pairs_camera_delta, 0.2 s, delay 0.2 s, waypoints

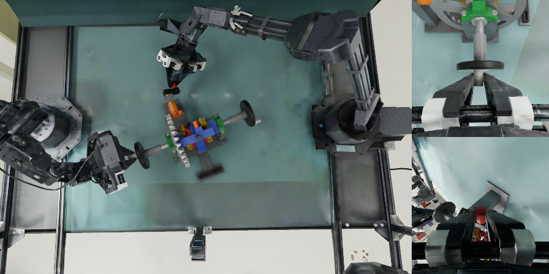R -99 -167 751, -45 73 52, 65 -14 75, 13. L -205 55 673, 52 -10 85, 39 91 -13, 12. Camera 797, 2 -16 -99

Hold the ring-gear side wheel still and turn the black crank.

R: position x=-1 y=-2 z=-24 rotation rx=+0.7 ry=-0.6 rz=+0.2 grip=-4 | L: position x=+0 y=+0 z=+0 rotation rx=-0.2 ry=+0.1 rz=+0.3 grip=-4
